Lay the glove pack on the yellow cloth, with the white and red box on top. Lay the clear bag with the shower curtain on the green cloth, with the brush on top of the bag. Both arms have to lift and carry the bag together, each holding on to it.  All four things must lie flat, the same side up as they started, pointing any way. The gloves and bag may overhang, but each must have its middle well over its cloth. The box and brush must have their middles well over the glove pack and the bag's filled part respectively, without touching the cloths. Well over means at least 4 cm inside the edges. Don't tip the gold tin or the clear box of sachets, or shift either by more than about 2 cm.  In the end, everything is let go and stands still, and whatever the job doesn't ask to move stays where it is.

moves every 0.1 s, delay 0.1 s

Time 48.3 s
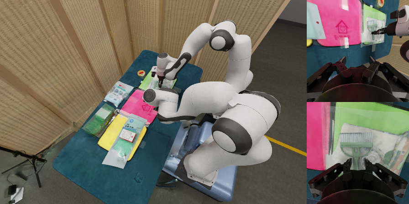C556 R520755465500600499525500597043e597612435 L518716394524587543541450577078e570593299

R500498500
R501498500
R502499500
R502499499
R502499499
R502499499
R502499499
R502499499
R502499499
R502499499
R502499499
R502499499
R502499499
R501499499
R501499499
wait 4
R501490499
R500481500
R500465500
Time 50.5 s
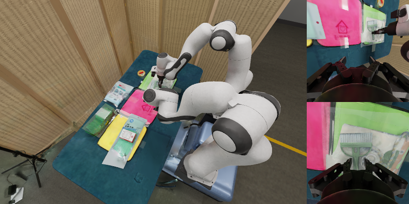C556 R520754465501600500525500597043e598611434 L518716394524587543541450577078e570593299

R500451499
R500439499
R502432499
R503434499
R503439499498499502500
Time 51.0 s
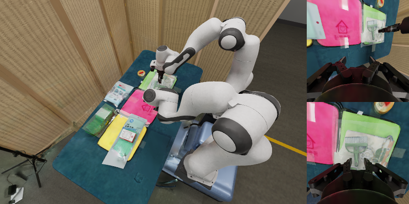C556 R519736465502600502526498596043e605604426 L518716394524587543541450577078e570593299

R502452499498499502500
R501464499497498502500
R501481499497498501500
R499492499497498501500
R498500500496499501500
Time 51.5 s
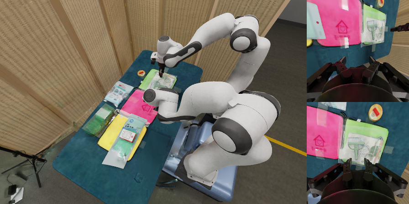C556 R520719465501600503526497596043e613598418 L518716394524587543541450577078e570593299

R497502500496499501500
R497503500496499502500
R496502500497498502500
R496502501497499502500
R496502501
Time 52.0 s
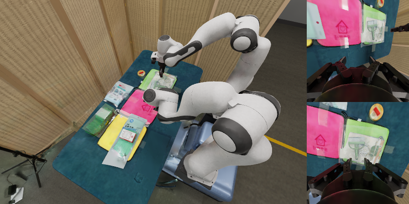C556 R521719465501600501526499597043e613598418 L518716394524587543541450577078e570593299

R496502501
R496502501
R495501501
R495500501
R496500501
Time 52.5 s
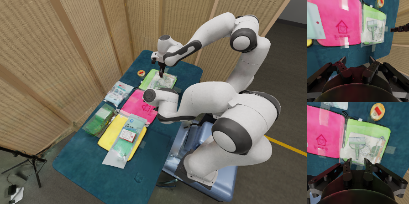C556 R521720465500600499525501597043e613598419 L518716394524587543541450577078e570593299

R498500501
hold
hold
hold
hold
